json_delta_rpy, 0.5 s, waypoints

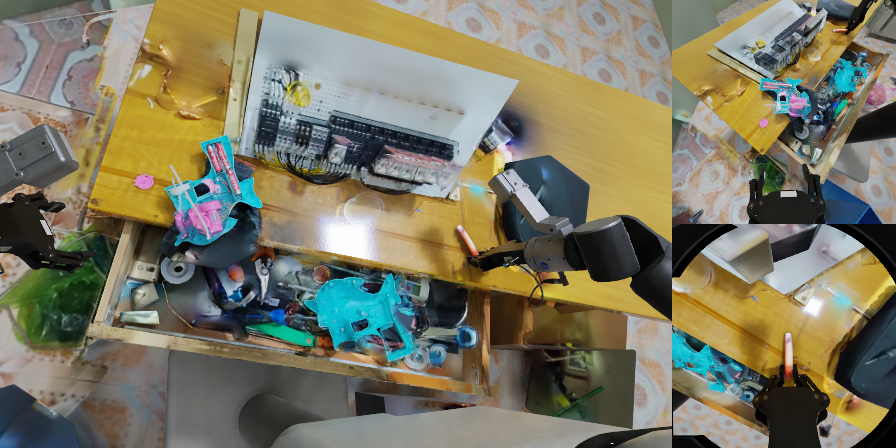R 301 -334 133, 15 7 -99, 36 -93 -1, 14. L 323 337 201, 25 -45 -86, -88 -48 -1, 68. Camera 149 174 811, 29 -31 -91, -7 -95 30

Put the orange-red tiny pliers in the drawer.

{"right": {"position": {"x": 2.3, "y": -2.1, "z": 39.2}, "rotation": {"roll": -0.4, "pitch": -0.4, "yaw": 0.2}, "grip": 0.00}, "left": {"position": {"x": -0.2, "y": 0.0, "z": -0.3}, "rotation": {"roll": 0.0, "pitch": 0.1, "yaw": 0.0}, "grip": 0.98}}
